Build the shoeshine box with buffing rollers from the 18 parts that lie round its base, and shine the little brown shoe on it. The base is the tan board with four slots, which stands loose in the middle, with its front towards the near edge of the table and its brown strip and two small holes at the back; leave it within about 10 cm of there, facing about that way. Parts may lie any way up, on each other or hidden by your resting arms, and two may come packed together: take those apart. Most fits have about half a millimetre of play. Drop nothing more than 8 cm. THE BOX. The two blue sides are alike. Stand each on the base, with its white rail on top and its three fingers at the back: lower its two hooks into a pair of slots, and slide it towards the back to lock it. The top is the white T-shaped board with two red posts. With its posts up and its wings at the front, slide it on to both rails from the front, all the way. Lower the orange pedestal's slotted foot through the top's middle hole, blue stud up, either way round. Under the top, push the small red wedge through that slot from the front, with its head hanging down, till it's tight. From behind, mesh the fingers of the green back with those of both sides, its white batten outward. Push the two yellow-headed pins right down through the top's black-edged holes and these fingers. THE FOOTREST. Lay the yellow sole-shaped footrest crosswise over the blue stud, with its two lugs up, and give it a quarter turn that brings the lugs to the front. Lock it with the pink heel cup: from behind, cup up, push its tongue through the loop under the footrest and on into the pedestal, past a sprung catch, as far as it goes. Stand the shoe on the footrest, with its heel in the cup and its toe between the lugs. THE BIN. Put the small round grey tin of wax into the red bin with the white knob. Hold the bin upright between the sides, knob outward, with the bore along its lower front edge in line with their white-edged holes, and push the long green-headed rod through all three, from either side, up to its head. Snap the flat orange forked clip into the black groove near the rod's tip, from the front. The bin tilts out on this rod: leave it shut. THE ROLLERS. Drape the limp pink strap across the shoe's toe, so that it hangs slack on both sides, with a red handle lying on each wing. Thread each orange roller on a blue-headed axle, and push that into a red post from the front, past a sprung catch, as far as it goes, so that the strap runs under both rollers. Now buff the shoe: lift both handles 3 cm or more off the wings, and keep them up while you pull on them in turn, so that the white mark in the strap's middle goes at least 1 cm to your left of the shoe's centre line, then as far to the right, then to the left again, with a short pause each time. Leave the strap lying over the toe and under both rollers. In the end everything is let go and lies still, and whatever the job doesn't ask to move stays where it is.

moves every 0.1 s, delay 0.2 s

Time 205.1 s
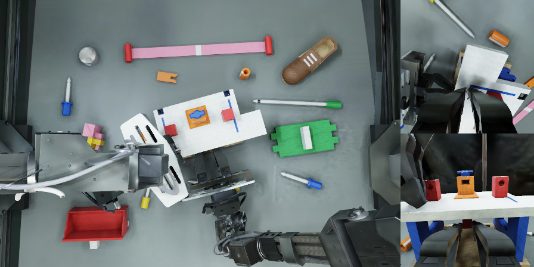C586 R503661261474498597404493474013 L487653252515598511552501414000

R498498511 L477532503499498512500
R498498510 L477532503499498512500
R498498510 L477532503499499512500
R498498510 L476532503499498512500
R498497511 L476532503499498512500
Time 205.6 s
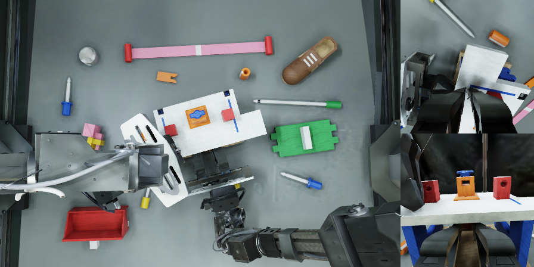C586 R502661263474498597404493474013 L487653252515598511552501414000

R498498511 L477532504499498512500
R498497510 L477532503499498512500
R499498510 L477533503499499512500
R500498511501502501490 L476532503499499512500
R501498511 L477532503499498512500
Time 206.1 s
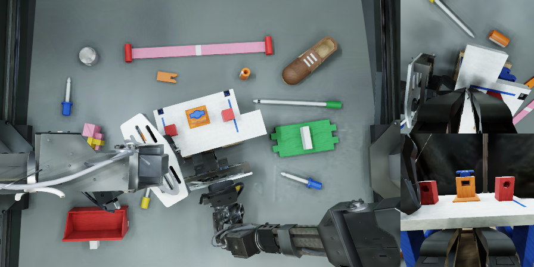C586 R502661265474498597404493474013 L487653252515598511552501414000

R501498512500503500490 L477532503499498512500
R501498512 L477532503499498512500
R501498511 L476532503499498512500
R501498508501502501490 L476533503499498512500
R501498506 L477532503499499512500
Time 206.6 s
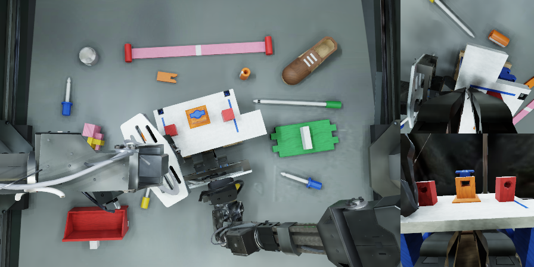C586 R501661266474498597404493474013 L487653252515598511552501414000

R501498505 L477532503499498512500
R501498503501501500490 L477532503499498512500
R500498500 L477532503499498512500
R499498498501500500490 L476532503499498512500
R499497499 L476532503499498512500
R500499500 L477532503499498512500
R500500501 L477532503499498512500
L476532503499498512500
L476532503499498512500
L477532503499498512500
L476533503499498513500
L477532503499498512500
L477532504499499512500
L476532503499499512500
L476532503499498512500
L477532504499498512500
L476532503499498512500
L477532503499498512500
L477532503499498512500
R499504499499500499490 L476532503499499512500
R498506498497499498490 L477532503499498512500
R498506499498499498490 L477532503499498512500
R499505499 L476533504499498512500
R499505500498499499514 L476532503499498512500
R499505500498499499507 L477532503499498512500
R500505500498499498505 L476532503499498512500
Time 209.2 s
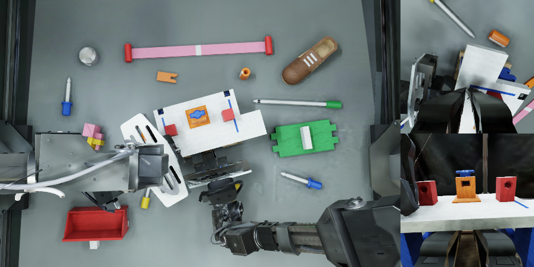C586 R501661266474497597404493474014 L487653252515598511552501414000

R500504499 L476532503499498512500
R500503500 L476532503499498512500
R500503500 L476532503499498512500
R500503500 L476532503499498512500
R500503499 L476533504499498513500
R500504499 L476533504499498513500
R502502491501499499500 L476532503499498512500
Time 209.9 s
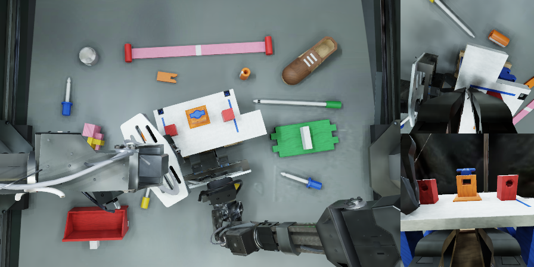C586 R501662266474498596404493474020 L487653252515598511552501414000

R504501484 L477532504499499512500
R505500478502499499500 L477532503499498512500
R505500478503499499500 L476532503499498512500
R503501486 L477532504499498512500
R502502494 L477532503499498512500
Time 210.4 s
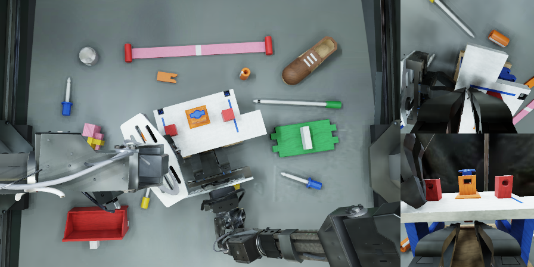C586 R502661261473497596404494473020 L487653252515598511552501414000

R500501499500501500480 L477532503499498512500
R500500501499501500480 L477532503499498512500
R500499501499500500492 L477532503499499512500
L476532503499498512500
L477532503499498512500
